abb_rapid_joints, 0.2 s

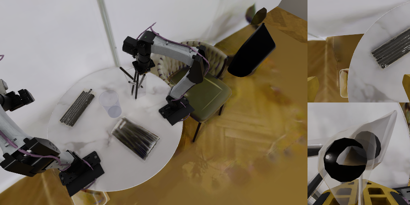R joints 31 71 73 -83 8 39, 195 -219 202, 21 -3 -98, -16 -99 -1, 2. L joints 13 78 98 -84 5 11, 274 355 301, 45 1 -89, 2 -100 -1, 94. Camera -321 77 877, 41 -30 -86, -58 -81 0
T_ROB_R: MoveAbsJ [30.6,70.6,73.3,-83.1,7.6,39.1], vmax, fine, tool0;
T_ROB_R: g_MoveTo 2.4;
T_ROB_L: MoveAbsJ [12.8,77.5,97.5,-83.7,5.1,10.7], vmax, fine, tool0;
T_ROB_L: g_MoveTo 94.4;

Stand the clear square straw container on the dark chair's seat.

T_ROB_R: MoveAbsJ [30.3,73.1,79.5,-87.6,7.7,39.1], vmax, fine, tool0;
T_ROB_R: g_MoveTo 0.0;
